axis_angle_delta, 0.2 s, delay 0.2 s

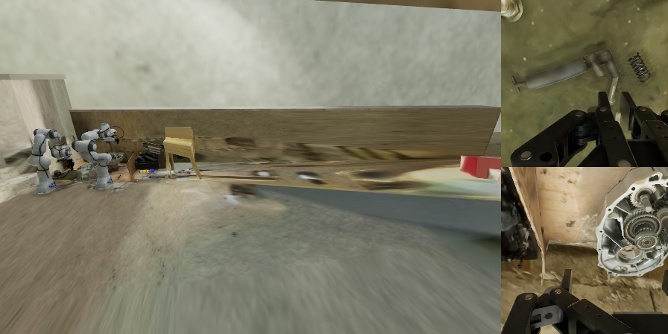R 352 -363 418, 51 -1 -86, 1 100 -1, 88. L 520 296 53, 5 2 -100, 99 -14 4, 17. Camera -2819 -1555 1229, 92 -17 -36, -19 -98 0

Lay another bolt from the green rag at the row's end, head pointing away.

left position: 0.7 0.3 -1.5; rotation: 0.85 -0.52 0.12 0.8; gripper: 1.7
